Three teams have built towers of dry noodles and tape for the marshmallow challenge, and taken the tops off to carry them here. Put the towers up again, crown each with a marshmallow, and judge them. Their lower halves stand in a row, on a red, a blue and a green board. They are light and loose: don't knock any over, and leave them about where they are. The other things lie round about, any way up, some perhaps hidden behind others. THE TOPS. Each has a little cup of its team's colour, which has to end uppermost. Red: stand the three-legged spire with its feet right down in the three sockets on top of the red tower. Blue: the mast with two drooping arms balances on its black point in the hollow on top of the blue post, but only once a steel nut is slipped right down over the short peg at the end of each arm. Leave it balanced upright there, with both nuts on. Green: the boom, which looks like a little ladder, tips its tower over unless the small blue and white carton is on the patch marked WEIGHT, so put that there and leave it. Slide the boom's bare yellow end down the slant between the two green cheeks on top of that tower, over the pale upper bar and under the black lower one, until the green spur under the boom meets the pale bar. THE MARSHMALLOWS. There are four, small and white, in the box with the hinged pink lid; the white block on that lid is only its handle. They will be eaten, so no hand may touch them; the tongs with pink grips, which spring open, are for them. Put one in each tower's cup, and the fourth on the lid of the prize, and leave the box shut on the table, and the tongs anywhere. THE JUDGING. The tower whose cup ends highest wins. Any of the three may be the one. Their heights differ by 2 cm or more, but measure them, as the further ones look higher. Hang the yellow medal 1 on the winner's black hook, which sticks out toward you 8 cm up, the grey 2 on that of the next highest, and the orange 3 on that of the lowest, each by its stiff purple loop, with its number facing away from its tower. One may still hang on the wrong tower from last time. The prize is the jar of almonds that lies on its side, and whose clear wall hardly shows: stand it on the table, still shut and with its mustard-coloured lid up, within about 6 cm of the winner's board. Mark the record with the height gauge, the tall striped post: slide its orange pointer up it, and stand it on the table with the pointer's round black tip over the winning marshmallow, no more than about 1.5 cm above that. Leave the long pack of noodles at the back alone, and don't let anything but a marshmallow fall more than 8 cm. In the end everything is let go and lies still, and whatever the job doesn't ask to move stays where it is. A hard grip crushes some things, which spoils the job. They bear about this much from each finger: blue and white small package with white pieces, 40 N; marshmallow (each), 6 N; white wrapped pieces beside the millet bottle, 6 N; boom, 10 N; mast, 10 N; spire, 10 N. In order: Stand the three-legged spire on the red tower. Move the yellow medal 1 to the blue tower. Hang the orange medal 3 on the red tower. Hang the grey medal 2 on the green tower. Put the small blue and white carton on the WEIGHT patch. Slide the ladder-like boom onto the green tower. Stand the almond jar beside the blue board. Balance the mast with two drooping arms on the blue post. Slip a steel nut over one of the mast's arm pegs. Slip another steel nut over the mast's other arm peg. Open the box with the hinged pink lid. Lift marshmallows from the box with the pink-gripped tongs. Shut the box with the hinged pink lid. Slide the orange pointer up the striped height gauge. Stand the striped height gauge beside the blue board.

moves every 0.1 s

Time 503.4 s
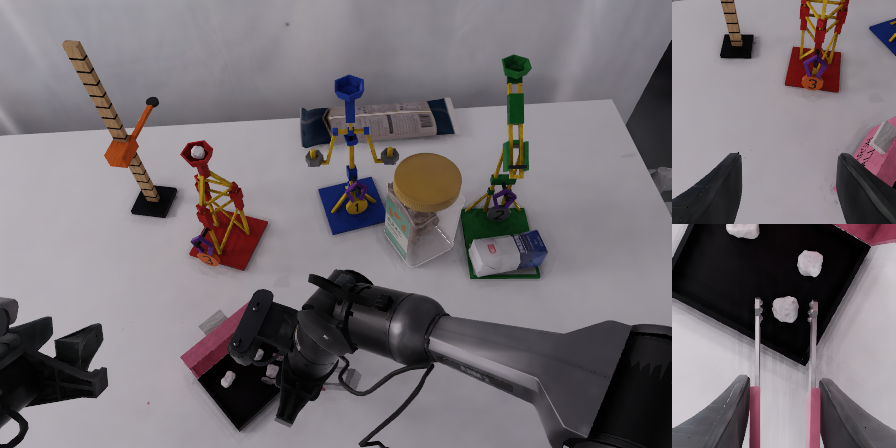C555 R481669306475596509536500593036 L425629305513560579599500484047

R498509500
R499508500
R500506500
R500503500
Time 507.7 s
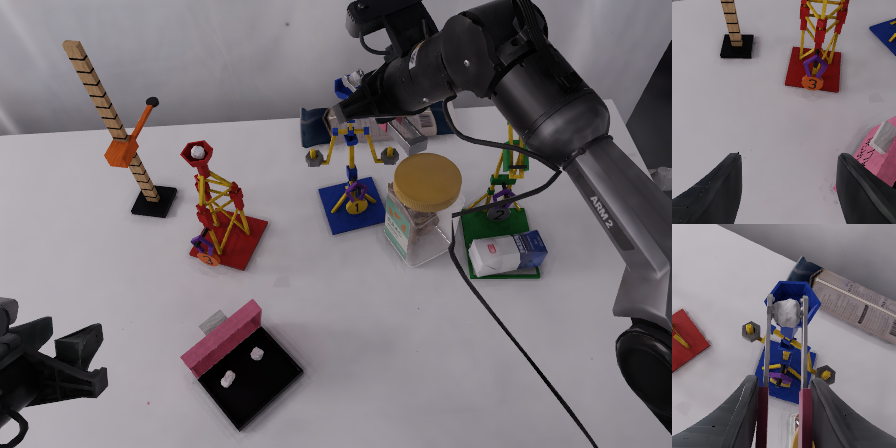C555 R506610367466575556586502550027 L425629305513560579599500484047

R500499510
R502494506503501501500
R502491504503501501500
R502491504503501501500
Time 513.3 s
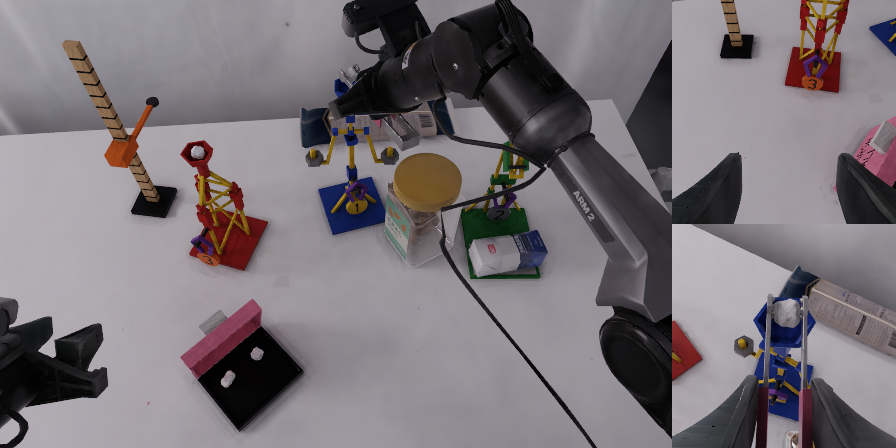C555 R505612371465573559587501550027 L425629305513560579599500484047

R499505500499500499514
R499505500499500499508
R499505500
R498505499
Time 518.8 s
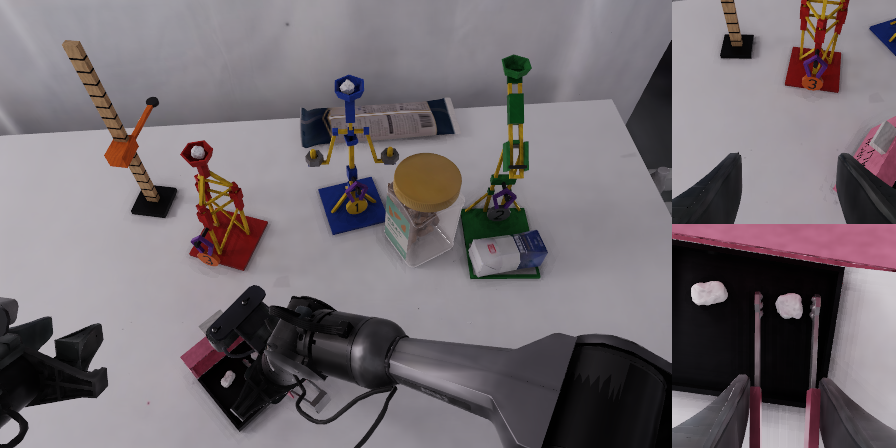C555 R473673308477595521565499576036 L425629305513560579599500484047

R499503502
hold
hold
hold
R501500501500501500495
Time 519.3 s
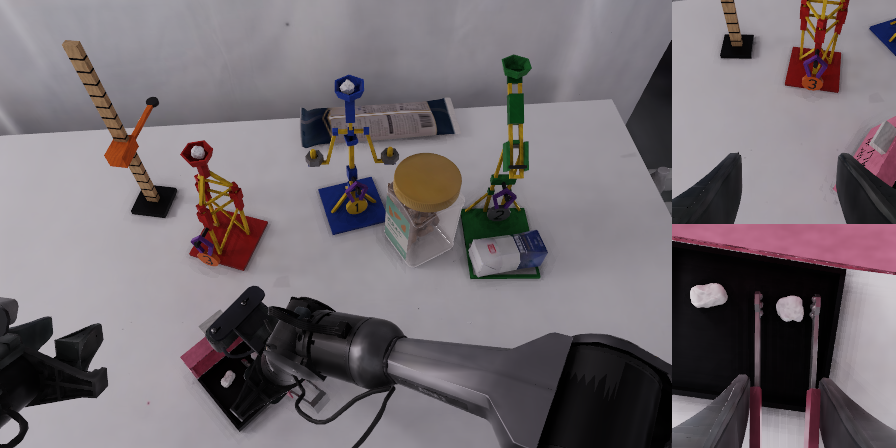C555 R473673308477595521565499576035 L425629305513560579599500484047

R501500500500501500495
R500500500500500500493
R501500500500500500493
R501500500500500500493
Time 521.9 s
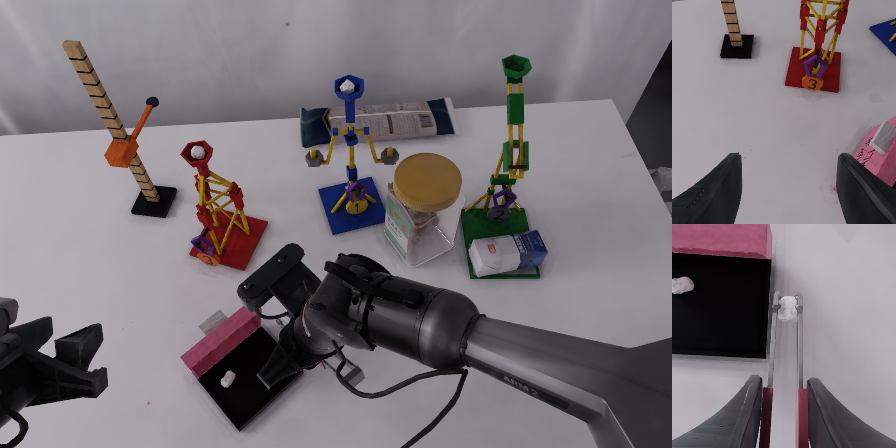C555 R487654313477594525573499568023 L425629305513560579599500484047

R552462544502519502500
R552462545503518503500
R550460545504517503500
R550459546505516503500
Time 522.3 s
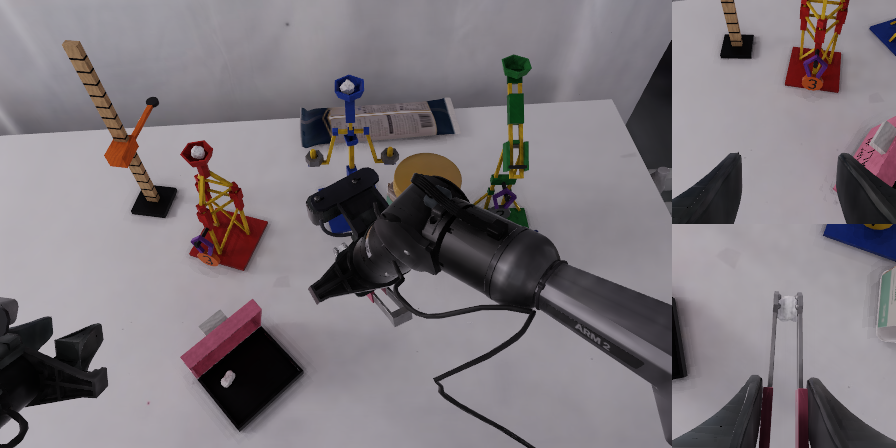C555 R503642330481592534586500550023 L425629305513560579599500484047

R550459546507514503500
R550459547508513503500
R551461547509511503500
R551461547509510503500
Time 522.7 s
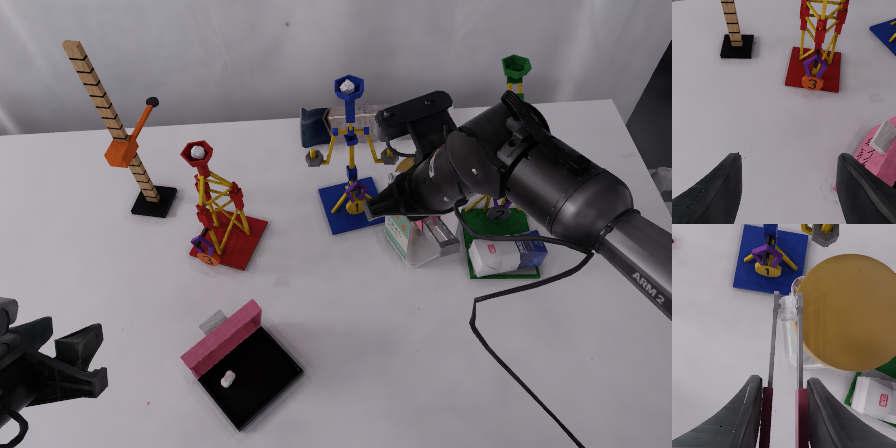C555 R520629347484588545593499536023 L425629305513560579599500484047

R553464546509510503500
R553466545509510503500
R555472544508510502500
R556475543507510502500
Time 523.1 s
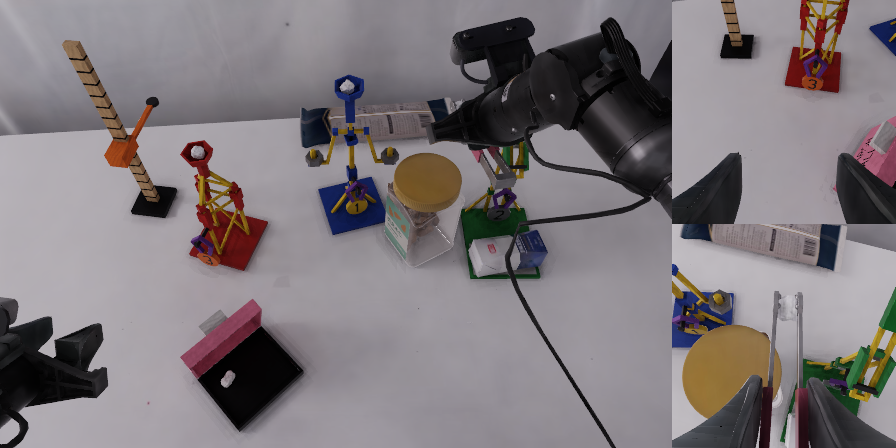C555 R539618364488581557597498523023 L425629305513560579599500484047

R554480540507509502500
R552483536506508502500
R543491532505506501500
R535496531504504501500
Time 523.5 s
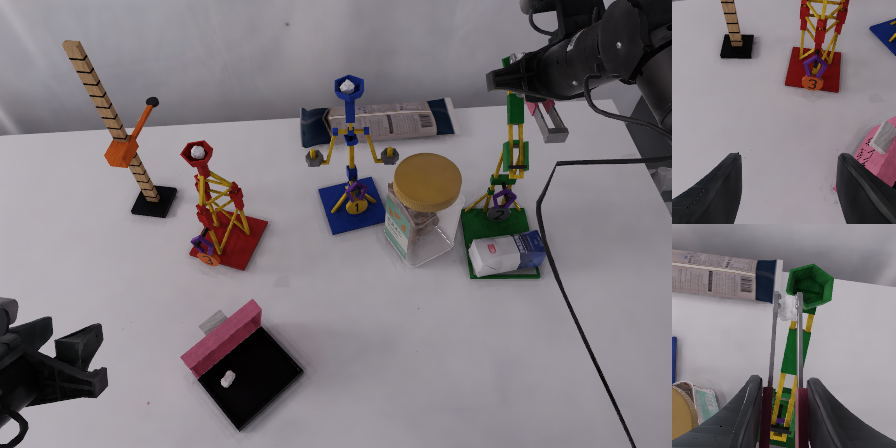C555 R557613376493577563599498513023 L425629305513560579599500484047

R518505526503502501500
R505510522
R497507515
R495502509
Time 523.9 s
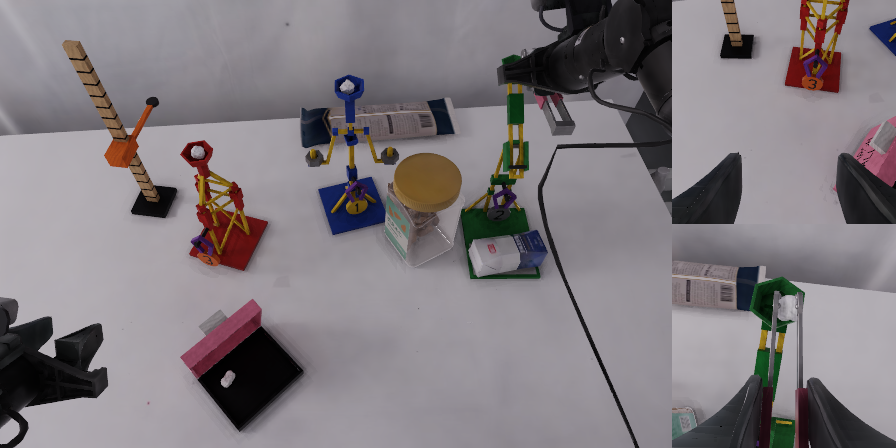C555 R560617382495577564599498511023 L425629305513560579599500484047

R495497506
R495496504
R495496504
R495497504
R495497504
R495497504
R495497504
R495497503
R495497503
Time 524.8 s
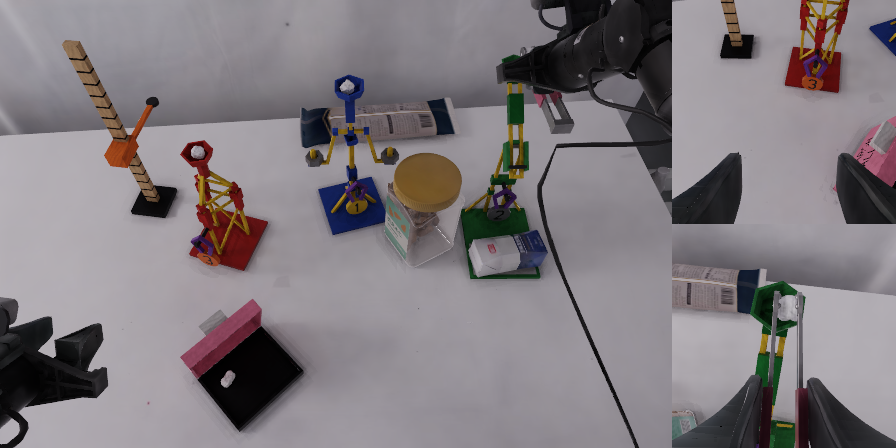C555 R560616382494576564599499511023 L425629305513560579599500484047

R495498503
R496498503
R496498503
R496498503
R496498502
R496499502
R496499502
R496499502
R496499502
R496499502
R497499502
R497499502
R497499502
R498499501
R498499501
R498499501
R498499501
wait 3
R498502503499499500500
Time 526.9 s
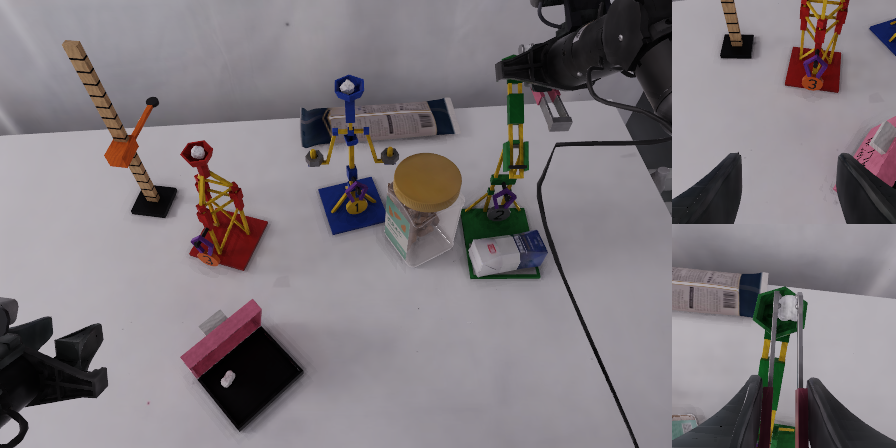C555 R560616383493576565599499511023 L425629305513560579599500484047

R497504504498499500500
R496506503
R497508501496500500500
R497509501496500500500
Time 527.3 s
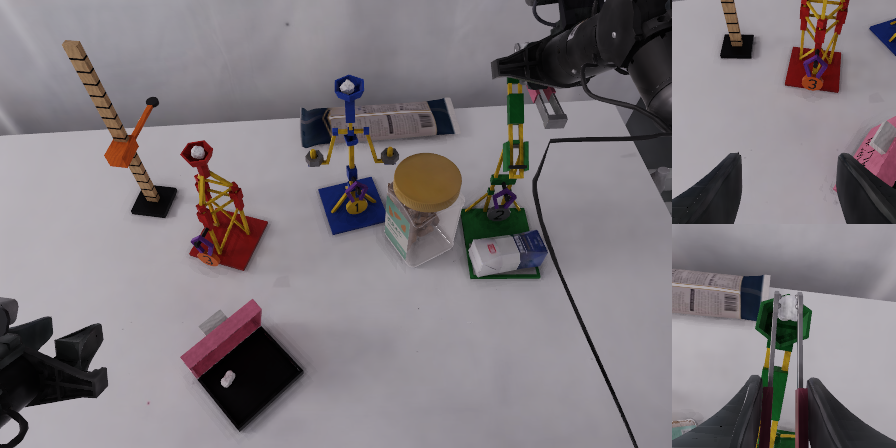C555 R559617385493576564599499512023 L425629305513560579599500484047

R498507500496500500500
R499507500
R499507500
R499506499
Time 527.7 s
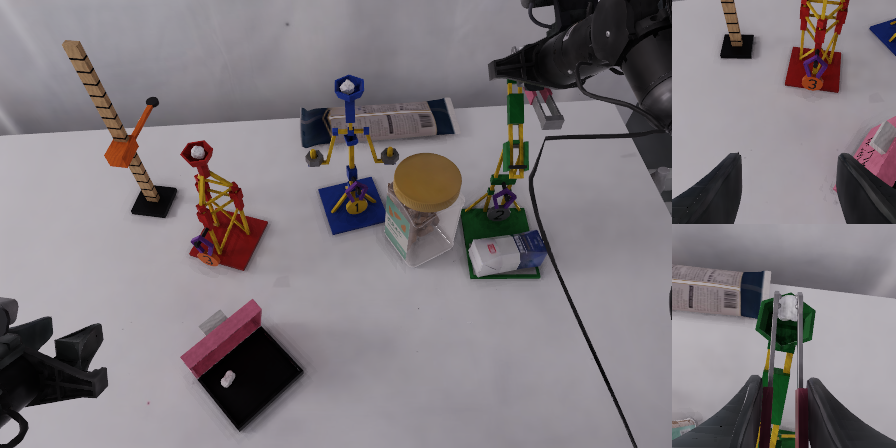C555 R559619386493577563599499512023 L425629305513560579599500484047

R499504498
R499503498
R499502498
R499502498
R499502498
R499502498
R499502498
R499502498
R499502498
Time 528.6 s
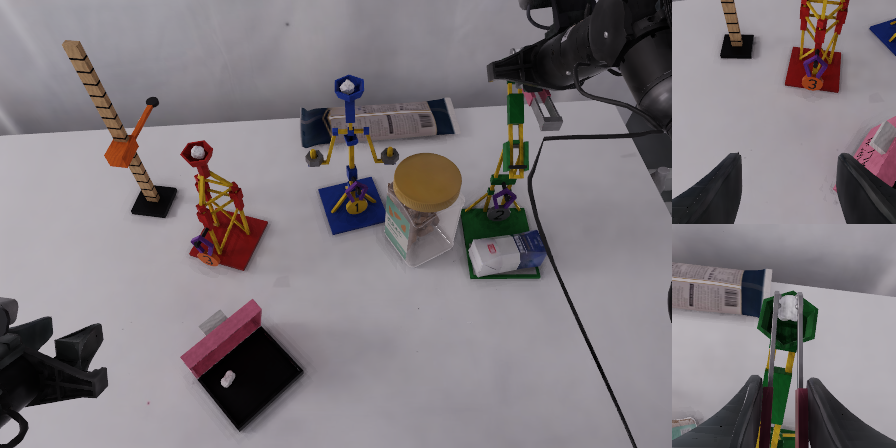C555 R558619386493578563599499512023 L425629305513560579599500484047

R500502498
hold
hold
hold
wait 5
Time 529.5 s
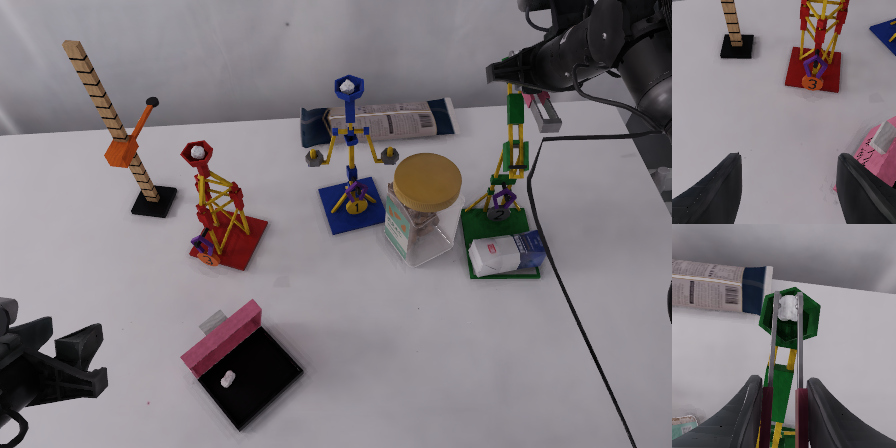C555 R558620386493578562599499512023 L425629305513560579599500484047

hold
R500499500501500500511
R500499500501500500511
R500498500501500500506
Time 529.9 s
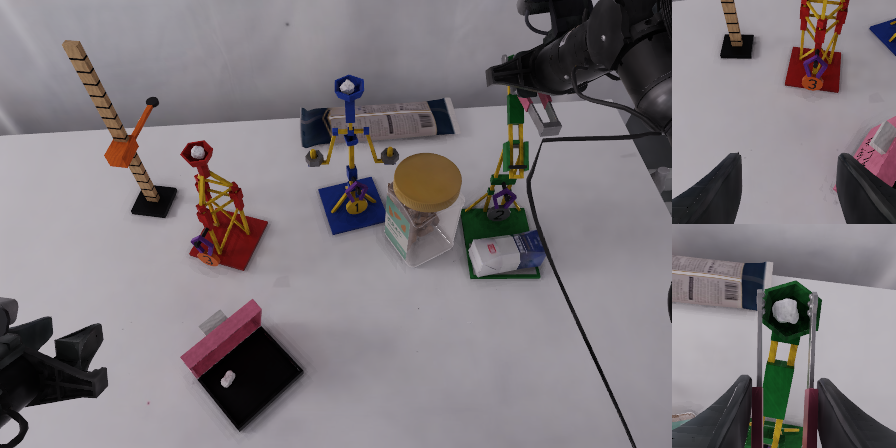C555 R558621385493579561599499512034 L425629305513560579599500484047

R500496501
R500495502
R500496502
R500495502
R500495502
R500495502
R500496502
R500495502
R500496502
R500496502
R500496502
R500496502
R500496502
R500496502
R500496501
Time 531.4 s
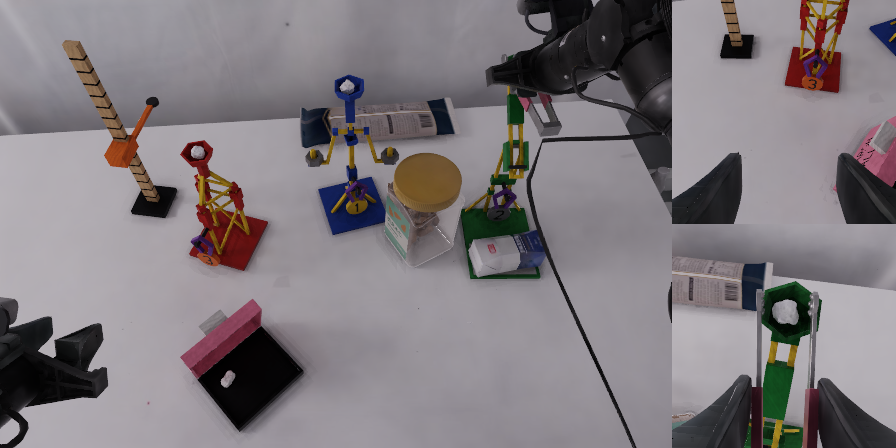C555 R558621385493579561599499512034 L425629305513560579599500484047

R500497501
R500497501
R500497501
R500498501
R500498501
R500497501
R500497501
R500498501
R500498501
R500497501
R502488494
R503480488
R492479479499499500500
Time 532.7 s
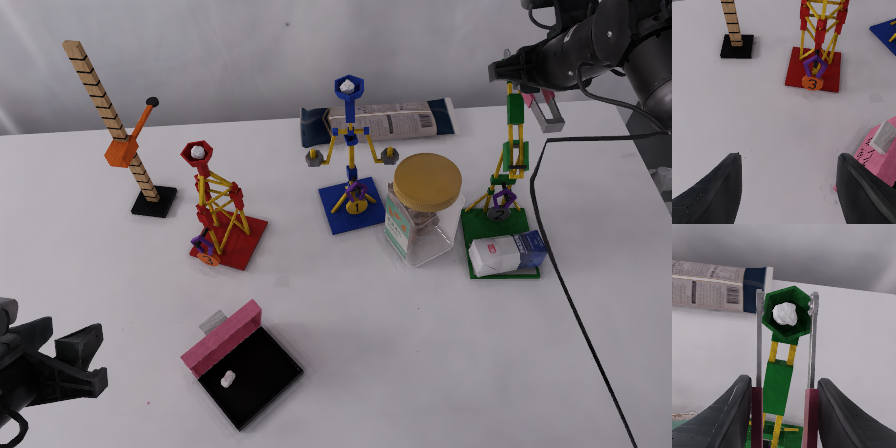C555 R558617384493578563599499512034 L425629305513560579599500484047

R480484473496498501500
R460501470492496502500
R443517469489494502500
R435529466487493501500
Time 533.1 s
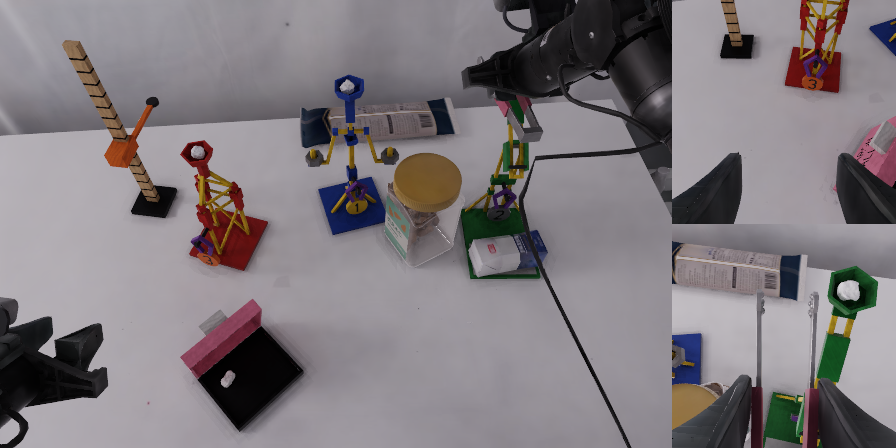C555 R545615375487581558599503517034 L425629305513560579599500484047

R433532464487492500500
R436531460487492499500
R438528458488491499500
R440526454489490498500
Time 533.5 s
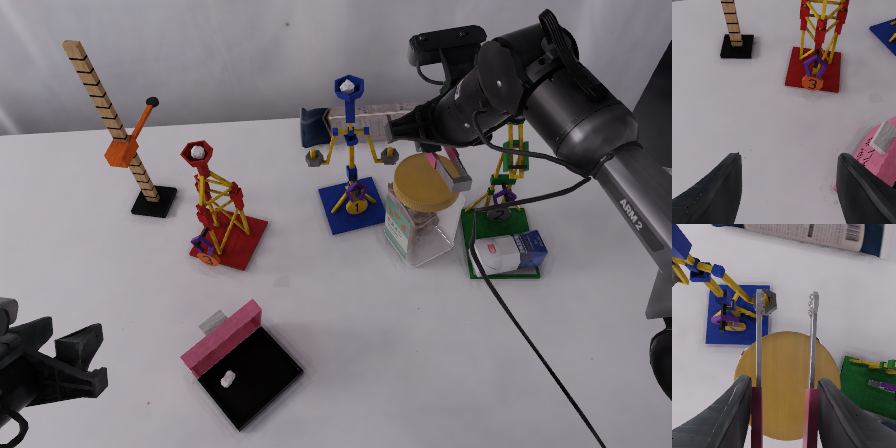C555 R522624361482587546596506527034 L425629305513560579599500484047

R442524451490490497500
R444522447492488496500
R447520444493487495500
R450519442494486495500
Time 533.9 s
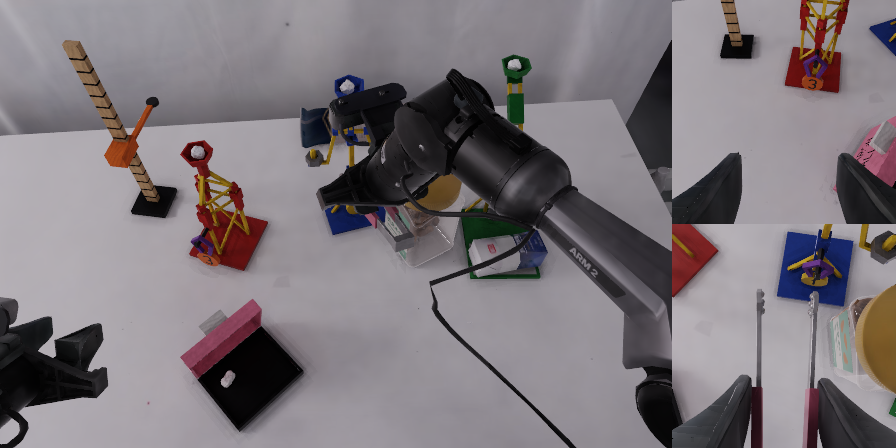C555 R503630343478591536591506540034 L425629305513560579599500484047

R452518441494486495500
R456520439494486495500
R458522437495486495500
R461527436495486494500
